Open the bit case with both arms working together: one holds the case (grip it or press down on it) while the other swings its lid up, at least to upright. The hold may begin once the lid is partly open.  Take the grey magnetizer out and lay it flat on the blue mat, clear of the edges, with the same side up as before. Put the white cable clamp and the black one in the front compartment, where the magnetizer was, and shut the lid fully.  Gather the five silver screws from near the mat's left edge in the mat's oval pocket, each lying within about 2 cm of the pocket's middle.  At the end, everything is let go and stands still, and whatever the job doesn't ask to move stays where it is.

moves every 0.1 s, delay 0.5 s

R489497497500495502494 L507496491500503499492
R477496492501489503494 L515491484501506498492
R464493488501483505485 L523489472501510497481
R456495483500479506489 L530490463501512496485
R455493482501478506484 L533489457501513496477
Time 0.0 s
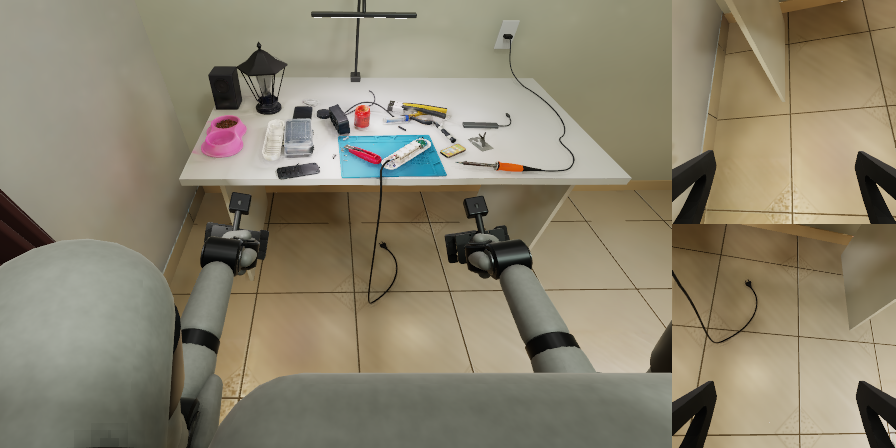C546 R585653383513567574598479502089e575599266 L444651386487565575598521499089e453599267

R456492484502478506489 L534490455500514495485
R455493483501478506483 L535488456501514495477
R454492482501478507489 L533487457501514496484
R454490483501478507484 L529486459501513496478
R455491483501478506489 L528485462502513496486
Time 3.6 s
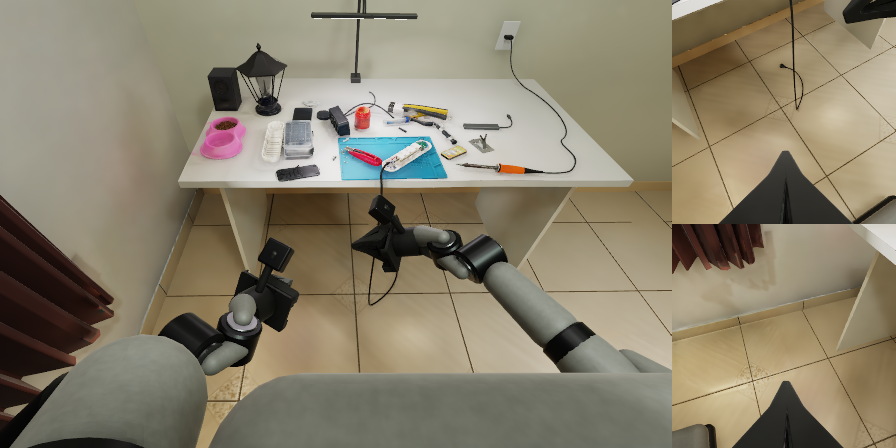C547 R510639361415545527530500596000e588598267 L480637338537556574587508451000e424590229

B520502500
B519502501
B519502501
B519502501
B519502501
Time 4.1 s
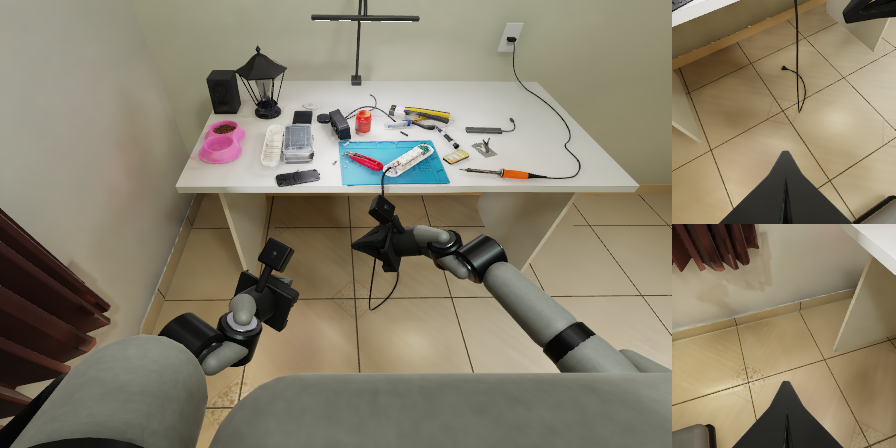C546 R512633365415545526529500596000e590593271 L482632341537556574587508451000e426585233

B520502501
B520501500
B520501500
B519501501
B519502501
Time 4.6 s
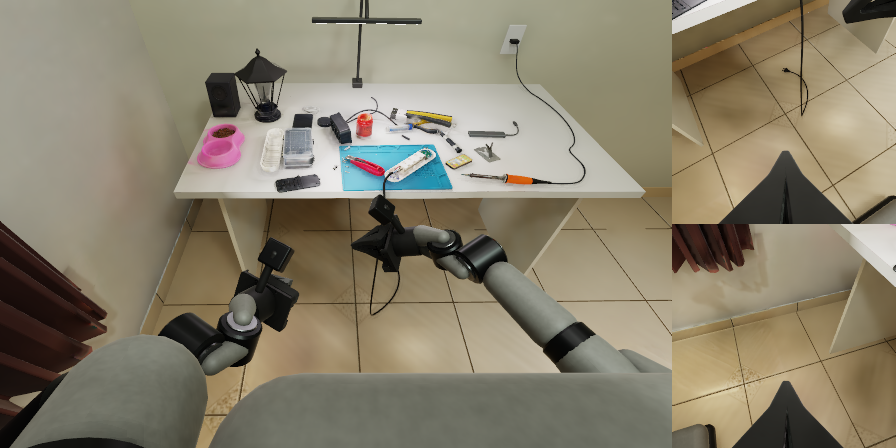C546 R508635365415545527530500595000e585595270 L477634341538556573586507450000e420587233

B519502501
B519502500
B519502500
B519501501
B519501501
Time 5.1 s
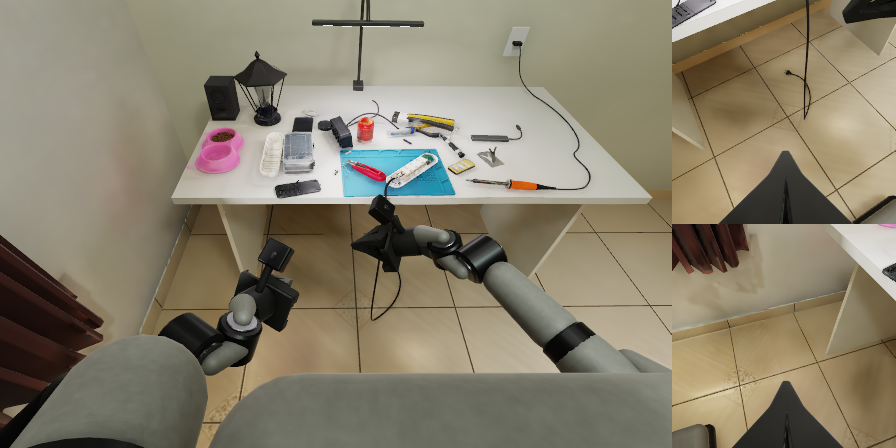C547 R509638362414545526529500596000e588598269 L480637339536556574587507451000e424589230

B520501501
B520502501
B520502501
B520502500
B519502500
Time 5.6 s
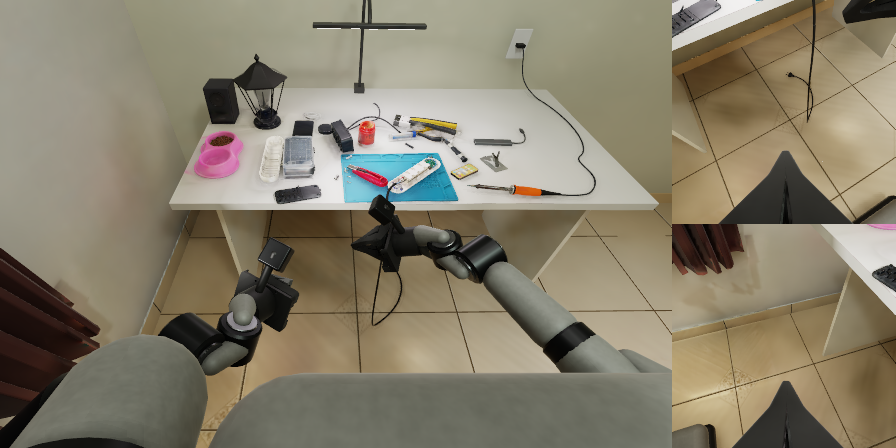C546 R509634364415545527530500595000e587594269 L479633340537556574587507450000e422586232

B519501501
B519501501
B519501501
B519502501
B520502500
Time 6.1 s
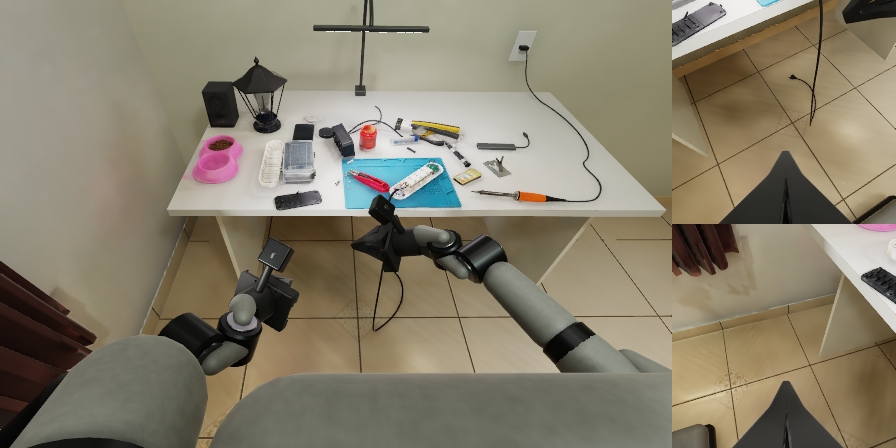C546 R510635362415545526529500596000e588595268 L480634338537556574587507451000e424587230

B520502500
B520502501
B520502501
B519502501
B519501501
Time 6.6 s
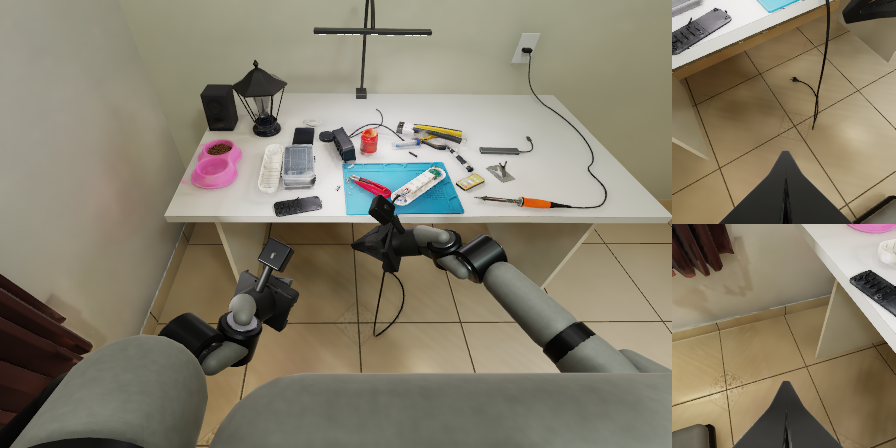C546 R508635366414545526529500596000e586595272 L478634342537556574587507451000e422586234

B519501501
B519501501
B519501500
B519502500
B519502501
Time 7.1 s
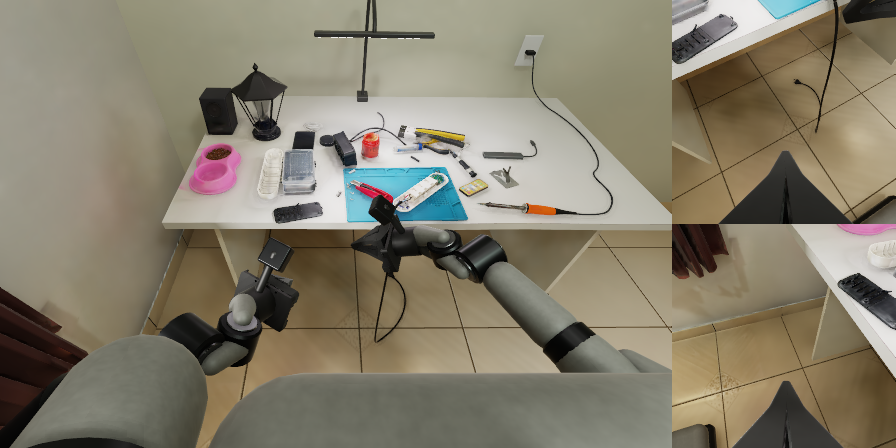C546 R510638364415545527530500595000e588598269 L480636340537556574586507450000e423589232

B520502501
B520502501
B520502501
B519502500
B519501500
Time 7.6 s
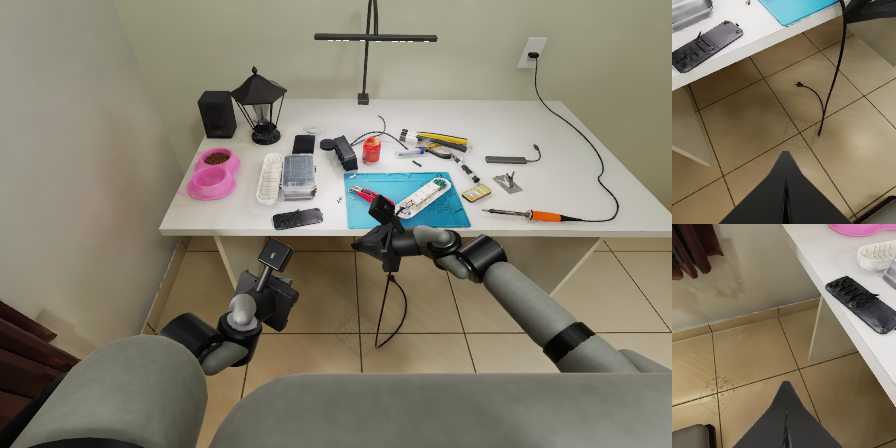C547 R509638363415545526529500596000e587598270 L479637340537556574587507451000e423589231

B519501501
B519501501
B520502501
B520502501
B520502501
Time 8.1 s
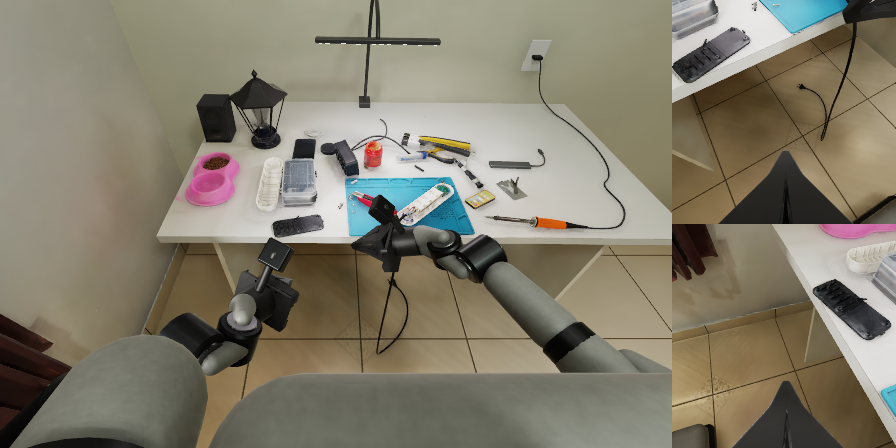C547 R510637363415545527530500595000e587597268 L479636339538556573586507450000e422589231

B519502500
B519501500
B519501501
B519501501
B520502501
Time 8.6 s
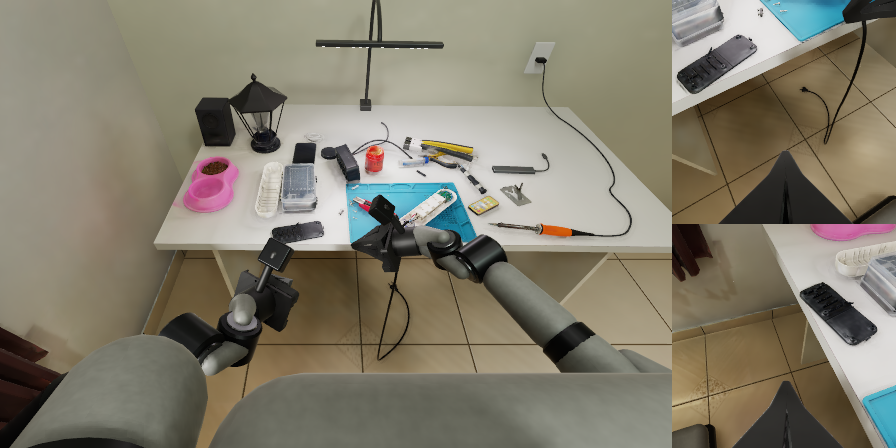C547 R508635359415545527530500595000e585595264 L477634336537556574587507450000e421586227

B520502501
B520502500
B519502500
B519502501
B519502501
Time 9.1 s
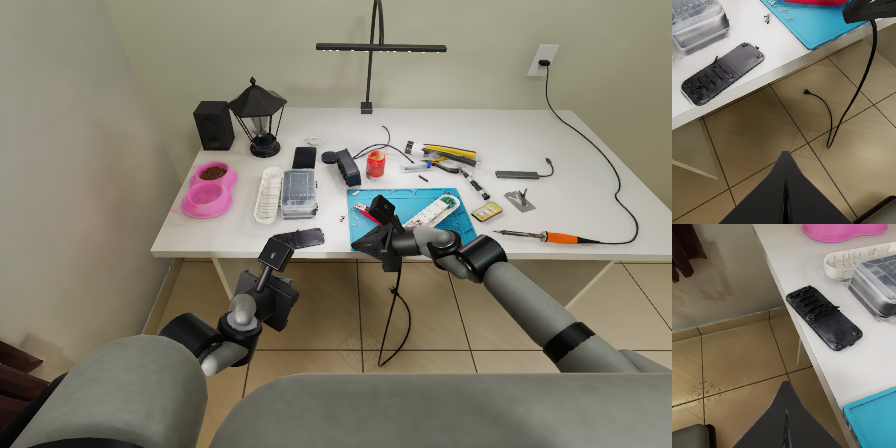C546 R508636363415545527530500595000e585596269 L478635340538556574586507450000e421588232

B519501501
B519501501
B519501501
B519502500
B520502500
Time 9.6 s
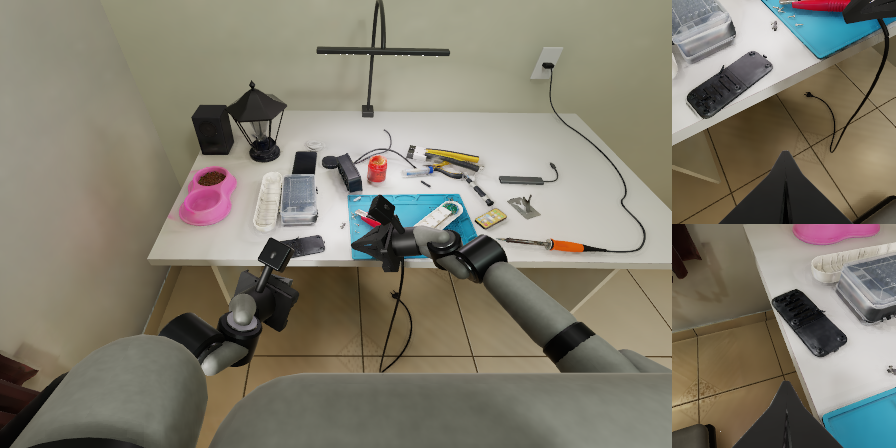C547 R510636363415545526529500596000e588596269 L480635339537556574587507451000e424588231

B520502501
B520502501
B520501501
B519501500
B519501500
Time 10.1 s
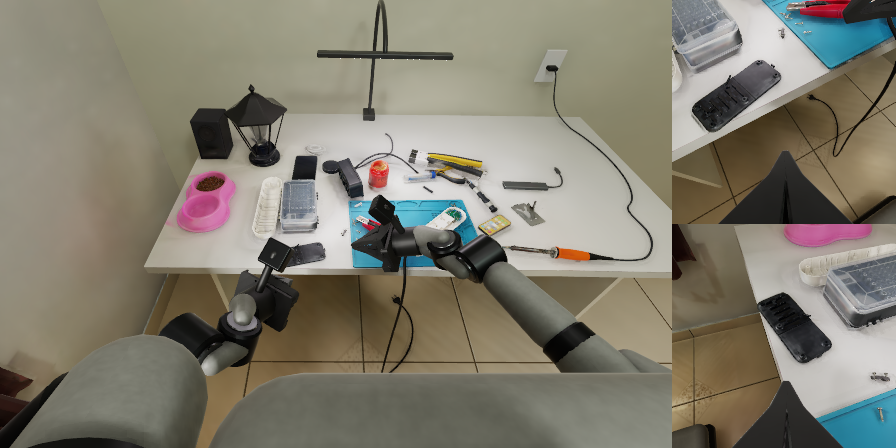C547 R505635364415545527530500595000e582595269 L475634340538556573586507450000e417587232

B519502501
B519502501
B519502501
B520502501
B520502500
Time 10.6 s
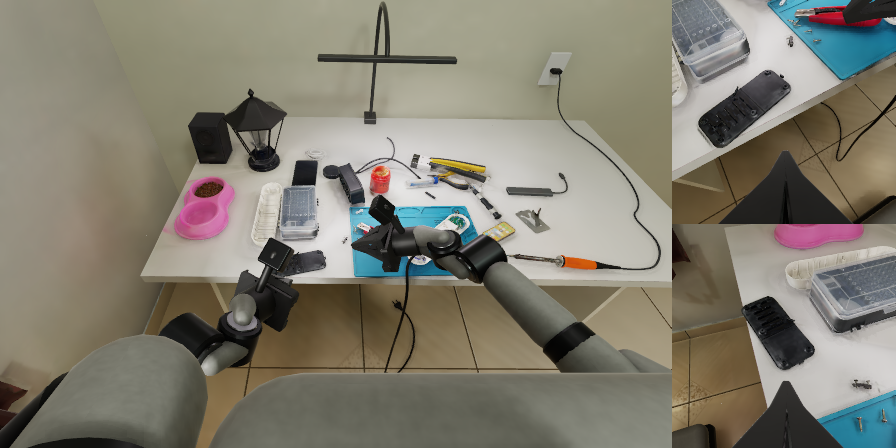C547 R512633366415545527530500595000e589593271 L482632342538556574586507450000e424585234

B520502501
B519501501
B519501501
B519501500
B519502500
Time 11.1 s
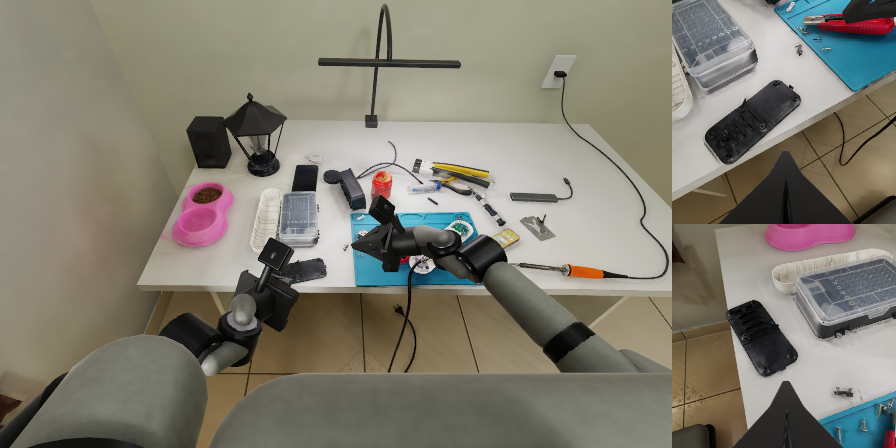C546 R513635364415545527530500595000e590595270 L483634341537556574587507450000e426587233

B519502501
B519502501
B520502501
B520501501
B520501501
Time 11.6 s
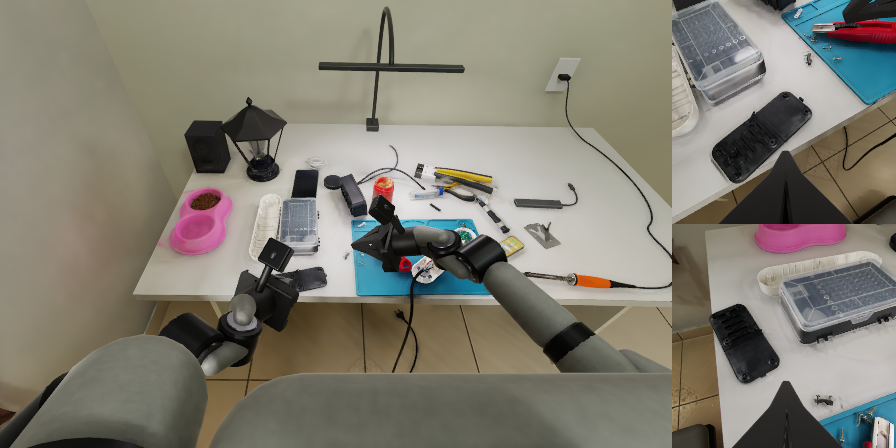C546 R511639365415545527530500595000e588599270 L481637341538556574586507450000e424590233

B520501500
B519502500
B519502501
B519502501
B519502501
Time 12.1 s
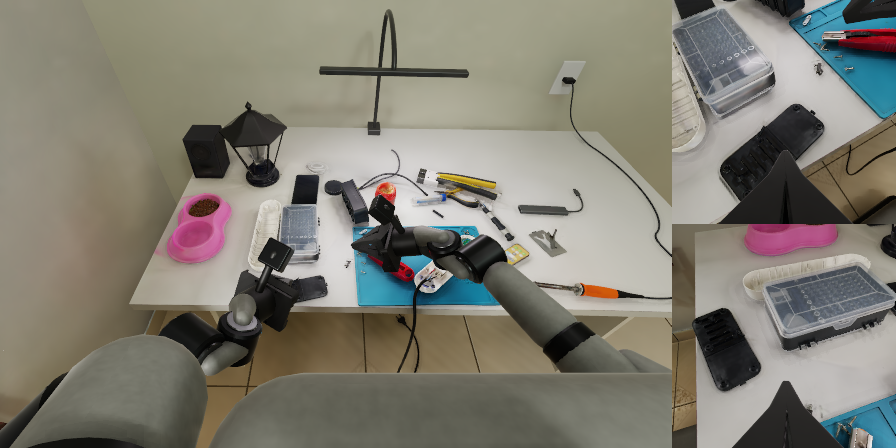C546 R508637365415545527530500596000e586597271 L478636342537556574587507451000e422588233

B519502501
B519502500
B519501501
B520501501
B520501500
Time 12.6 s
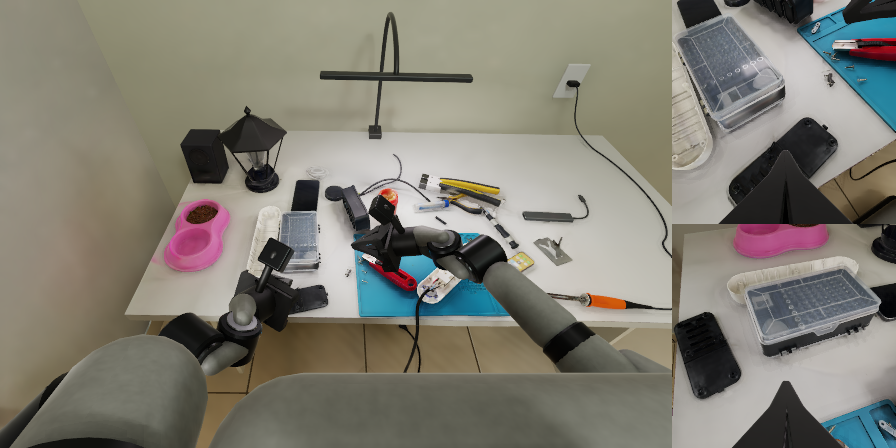C546 R509636365415545527530500595000e586596270 L478635342538556574586507450000e422587234

B520502500
B520502501
B519502501
B519502501
B519501501
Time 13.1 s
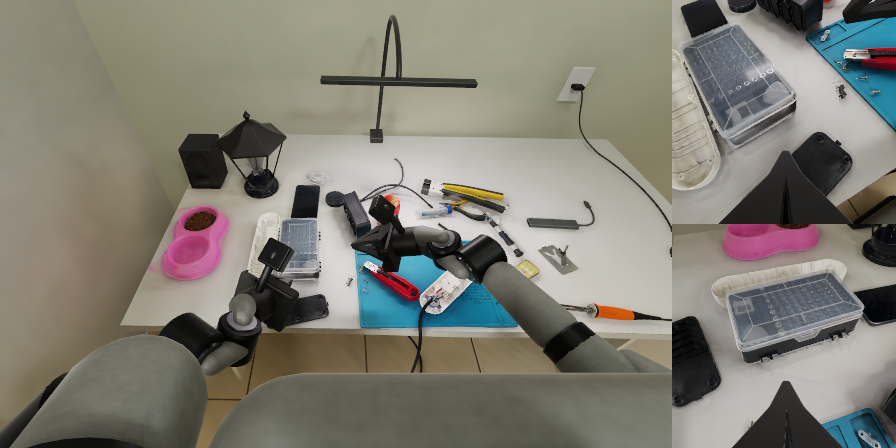C546 R508632366414545526529500596000e587592272 L478631342537556574587507451000e423584233

B519501501
B519501501
B520502500
B520502500
B520502501
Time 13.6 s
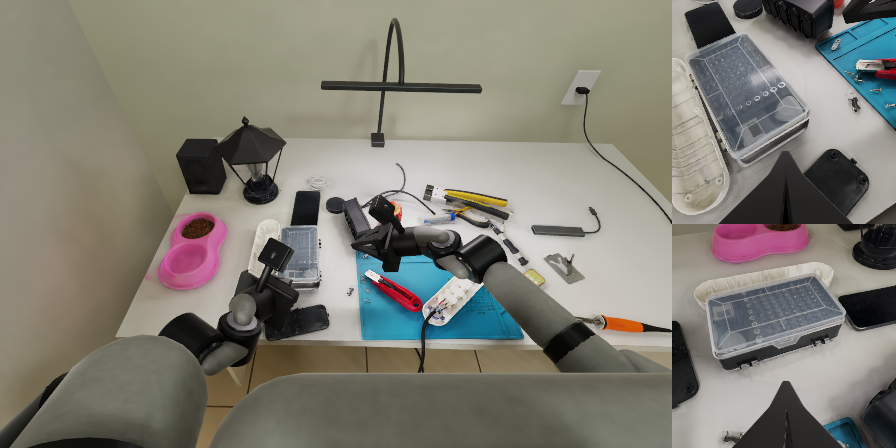C547 R507637362415545527530500595000e585597268 L477636339538556574586507450000e420589231

B514502500
B509501500
hold
hold
hold
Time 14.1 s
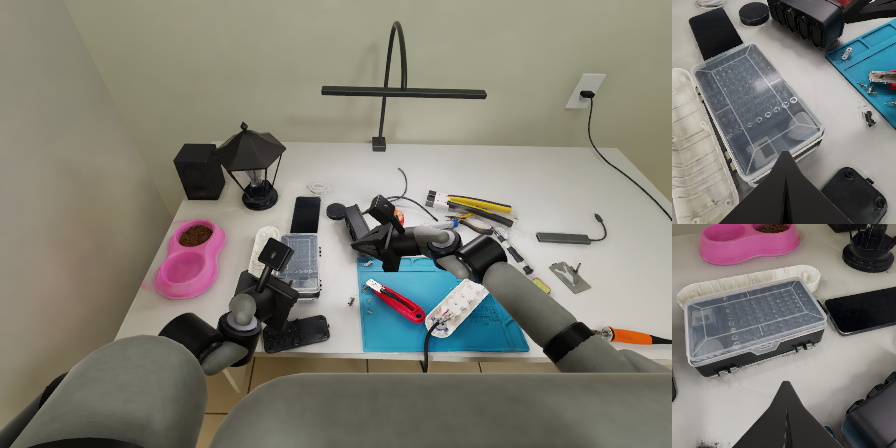C547 R512638365415545527530500596000e590598270 L482637341537556574587507451000e426590233

hold
R491512497 L503504498499496500500
R482523494500499501500 L505509497499493500500
R476528491 L507511495498493500500
R480525493 L504510497498493501500
R484519496 L504510498499493501500e523518490
R487515498 L503511498499494501500e525518488
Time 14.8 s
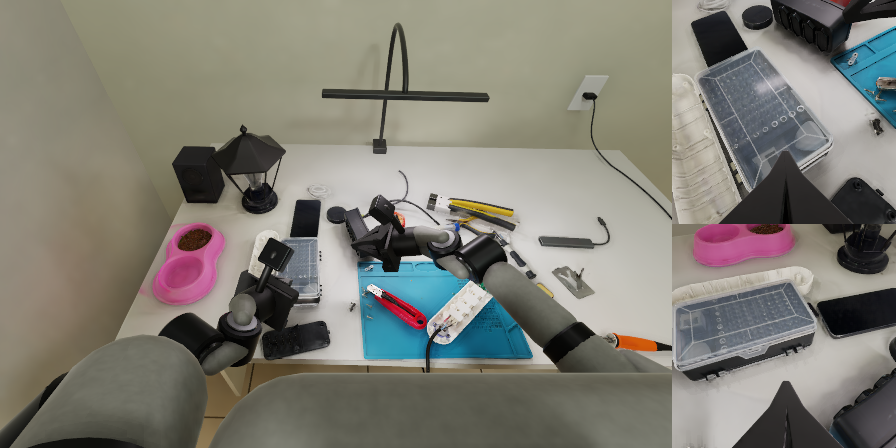C547 R508637362415545526529499596000e586597268 L479636338536557574587508452000e423589230

R489513498500499500500 L504511496497495499500
R493507499 L503509496497497499500
R495505500 L501508497498497501500
R495506500 L502509496498496501500e519511490
R495508500 L502509496498496500500e523512488
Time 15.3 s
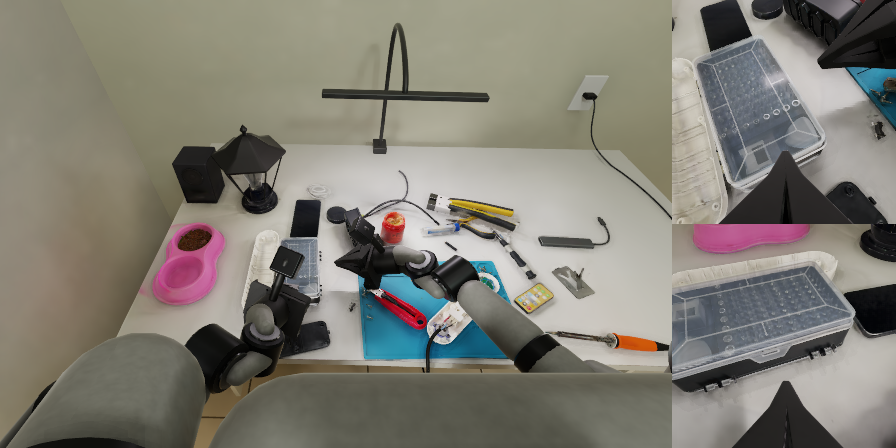C547 R499649359414544525528500596000e579601269 L481639337527557578592509462000e430595228

R495507500 L503508496498496499500
R495506500 L503507497499497500500
R495505500 L504507497499497500500
R495505500 L502508497498497500500e519508492
R497503500 L501506498e517507492
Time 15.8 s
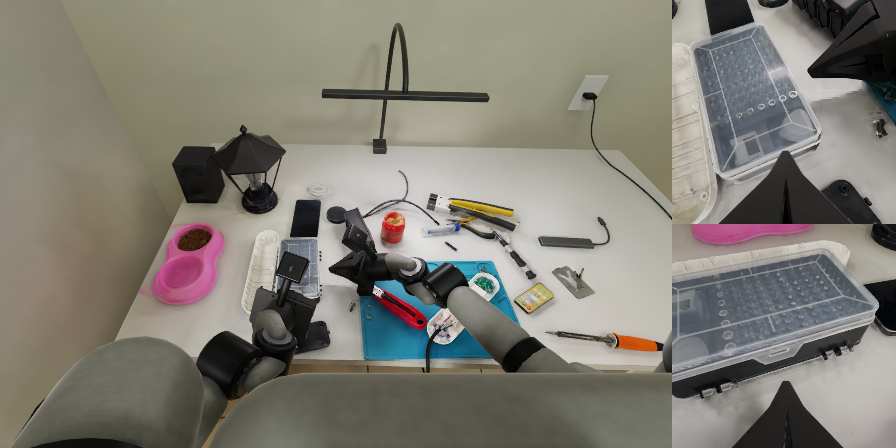C547 R496654358414544524527501596000e576602269 L483642336522559578594508467000e437599225

R498501500 L501505497
L500503499
L500502499
L500503499
L500503499
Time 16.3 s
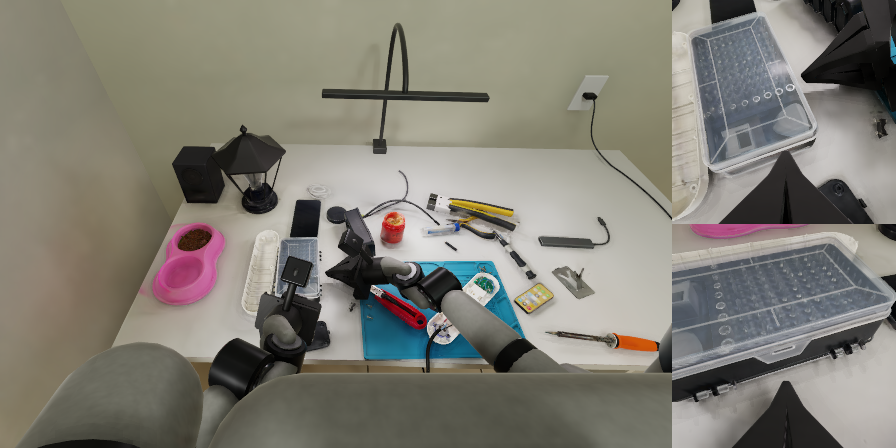C547 R495657358414544524527501596000e574602270 L484644335518560578596508472000e443602222

hold
hold
hold
hold
R497500500
R494501500
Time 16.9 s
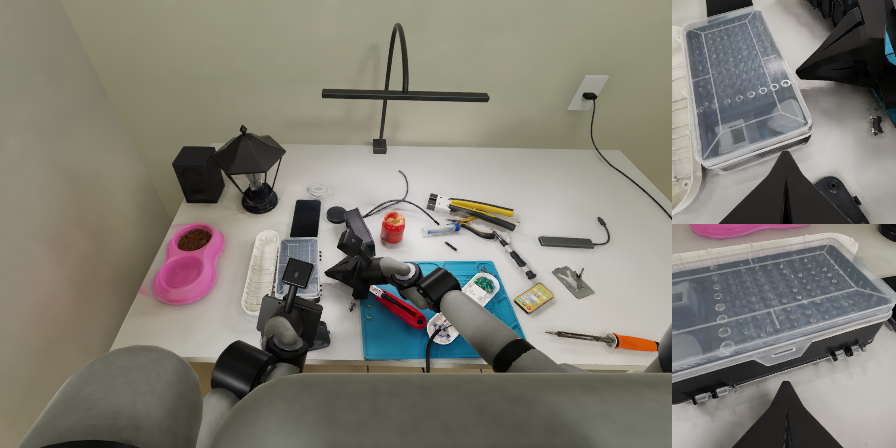C547 R494657358414544524527500596000e573602270 L485645335519560578596507472000e445603221

R493501499
R495499500
R498497501
R500496501
R501494500
R501492500
R500490499
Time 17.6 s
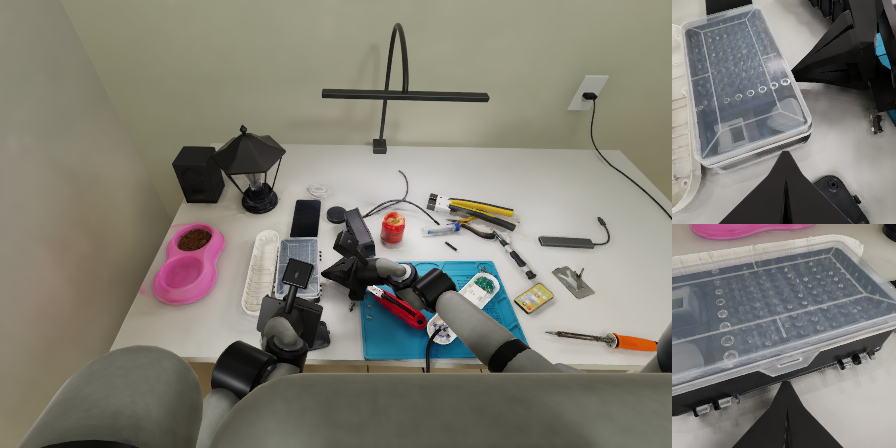C547 R492657358414544524527500596000e572602270 L485645334519560578596507472000e445603221

R501489499
R499485499500497501500
R497483499500493501500
R494479500499489500500
R491477500499487500500
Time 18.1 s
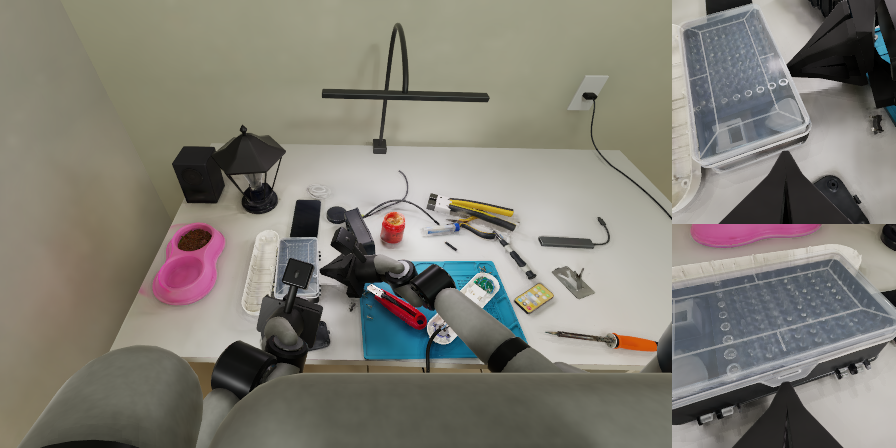C547 R491654358414544525527500596000e573602271 L485645334519560578596507472000e445603221

R489478500500487501500
R488480500500488501500
R491487500499492501500
R495492500499497501500
R499498499
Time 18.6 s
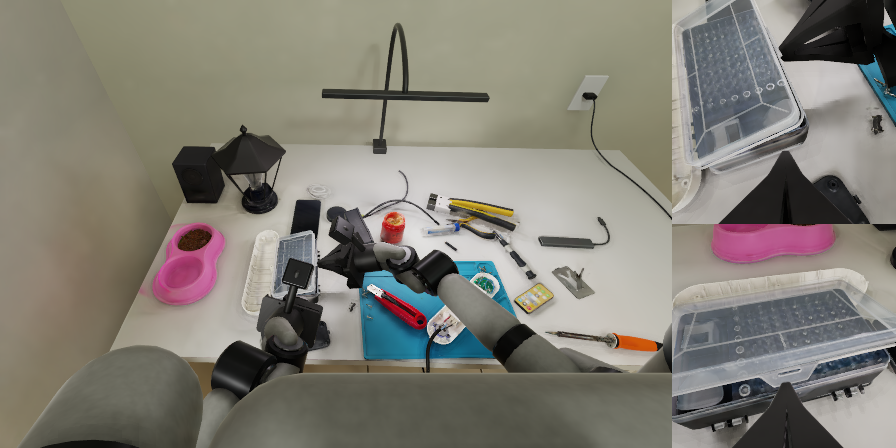C547 R489647358412545515517500599000e574600273 L485645334519560578596507472000e445603221

hold
hold
hold
R501500499499499498500 L500502511
R501500499500498496500 L500505523
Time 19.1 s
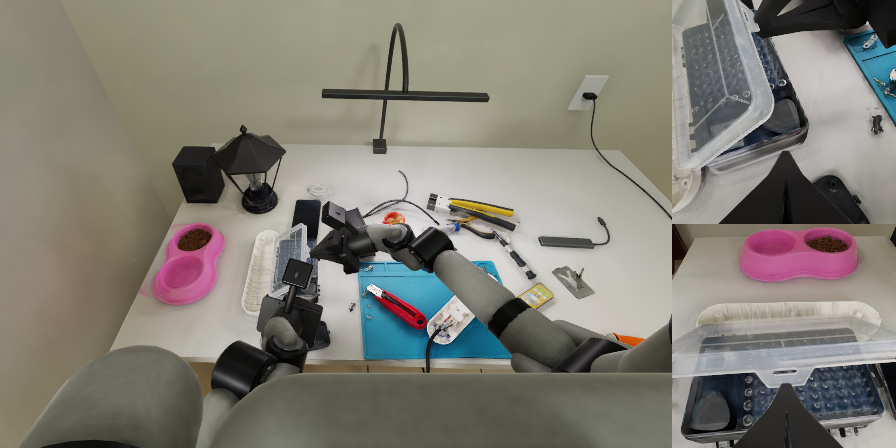C547 R486641358411545504504499600000e574597279 L485645334519560578596507472000e445603221

R500498500501497497500 L500505523
R502498502501497499500 L503503515e513508509
R502501502500497499500 L504505507e514506500
R502501501 L502508502
R500498503501498499500 L501509498
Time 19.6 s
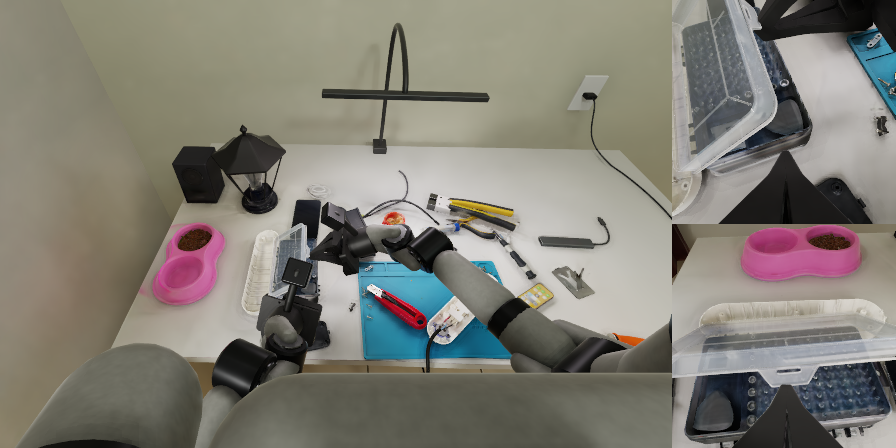C547 R485641358411545503503501600000e574596280 L484646337518561577596507472000e446604222

R500498503501497499500 L501508497
R499497503501497500500 L501507497
R499498502501497500500 L501508496e507501494
R497495501501498497500 L501508495e507502494
R494492502501500494500 L501507495
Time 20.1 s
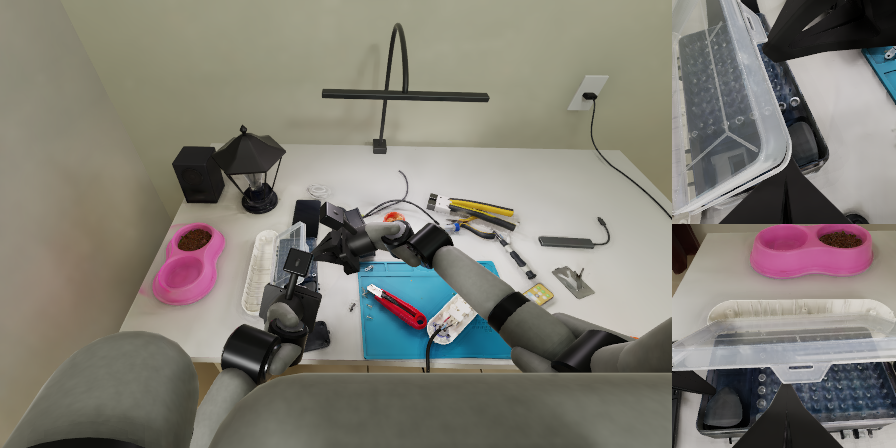C547 R486641357412547498499502600000e574595281 L484649342518561577596507472000e450607226

R489488501501500490500 L501507495
R488488501502500486500 L501507495
R486487502503500484500 L501507495
R482486503503500483500 L501507495
R479486503502499483500 L501507495
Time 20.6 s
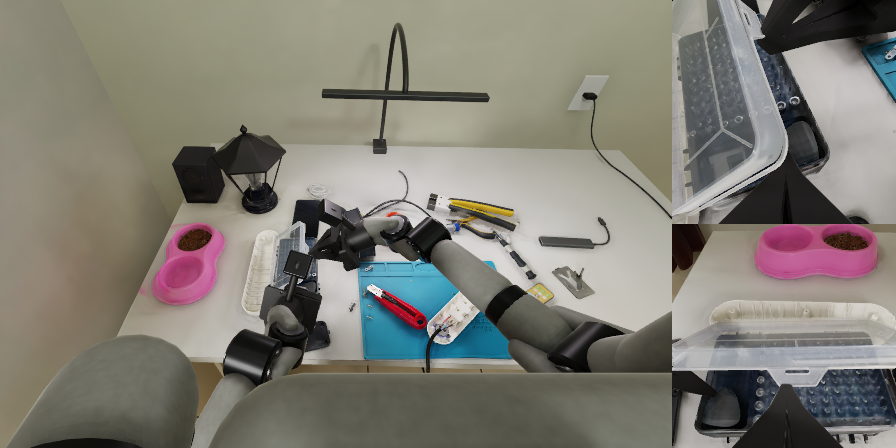C547 R484639358413549495495501600000e573593284 L484649342518559579596507472000e451607225

R477486503503499483500 L501507496
R477490504503500482500 L502506496
R477494501502500482500 L501506496
R485494501501499490500 L501506497
R486494502501499492500 L501506497e505501497
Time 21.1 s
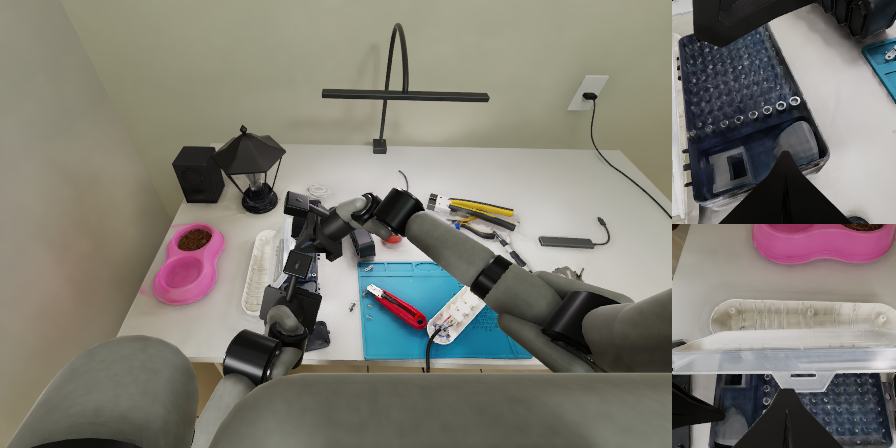C547 R477635356429570495495502600000e570587291 L484649342518559579596507472000e451607225

R490502502501500489500 L501506497e505501497
R486501499501500489500 L501507496
R488495499501499494500 L500506496
R491496502501499495500 L500506497
R495502502501500494500 L500506496
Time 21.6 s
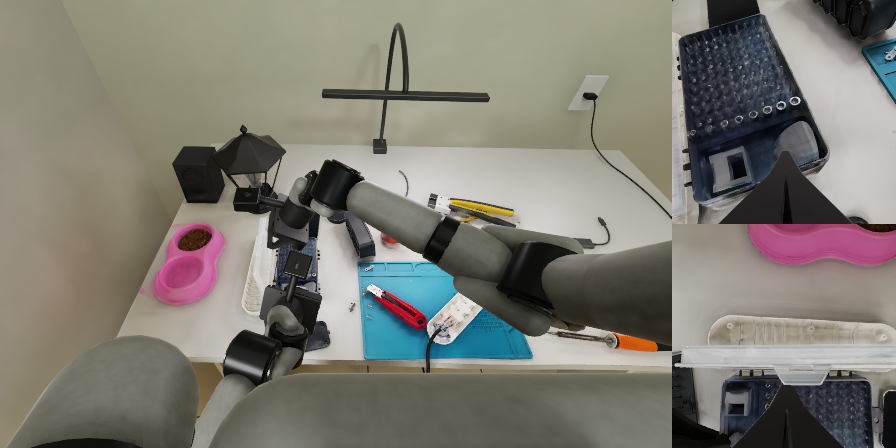C547 R467631356449586497495501600000e557577300 L484649342518559579596507472000e452607225

R495504500500501493500 L500506497
R491500499501500494500 L500506497
R491498500501499494500 L500506497
R493500500501499494500 L500506497
R496499501501500496500 L500506497
